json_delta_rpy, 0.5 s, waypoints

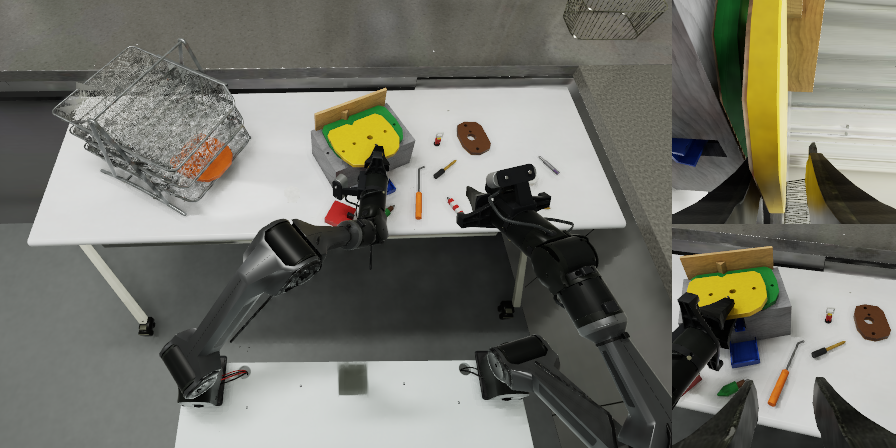R 261 -228 285, 85 20 -48, 23 -97 1, 32. L 470 -75 124, 98 -16 -6, 6 3 100, 28. Camera -141 47 895, 49 -2 -87, -3 -100 1

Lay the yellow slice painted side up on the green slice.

{"right": {"position": {"x": 0.0, "y": -0.2, "z": 0.1}, "rotation": {"roll": 0.1, "pitch": 0.0, "yaw": 0.0}, "grip": 0.33}, "left": {"position": {"x": 0.9, "y": -0.3, "z": -8.9}, "rotation": {"roll": -0.1, "pitch": 0.7, "yaw": -0.1}, "grip": 0.33}}
